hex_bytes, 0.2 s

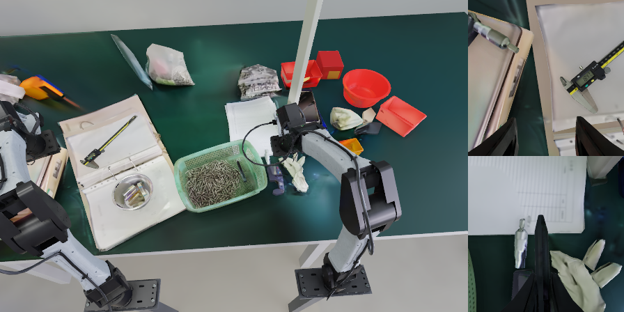R 148 766 561, -9 87 48, 98 0 20, 11. L -593 679 499, -20 87 45, 92 1 40, 45. Camera 882, -2 82 57, 100 2 0

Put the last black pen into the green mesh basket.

7C76C77D37D07D6822EA880080080080080080088C
